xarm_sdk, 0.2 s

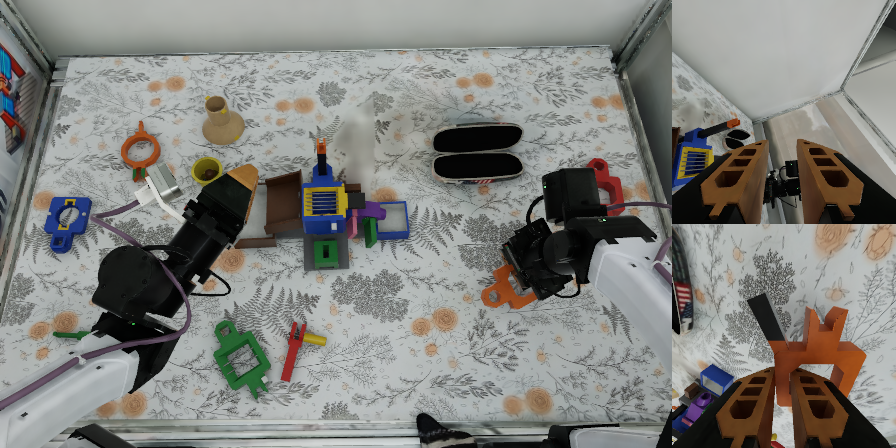R 289 -277 62, 24 12 -96, -86 -44 -27, 12. L 334 107 270, 80 -58 17, -31 -15 94, 24. Camera 5 -2 845, 42 0 -91, -1 -100 -1
right.set_servo_cartesian([288.9, -276.8, 61.8, -164.2, 0.0, -63.1])
right.set_gripper_position(109)
left.set_servo_cartesian([334.1, 106.7, 269.7, 79.7, -17.5, 57.2])
left.set_gripper_position(222)

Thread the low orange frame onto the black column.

right.set_servo_cartesian([335.7, -253.5, 70.8, -155.1, -6.6, -50.6])
right.set_gripper_position(0)
left.set_servo_cartesian([334.2, 107.4, 268.2, 79.7, -17.4, 57.4])
left.set_gripper_position(229)
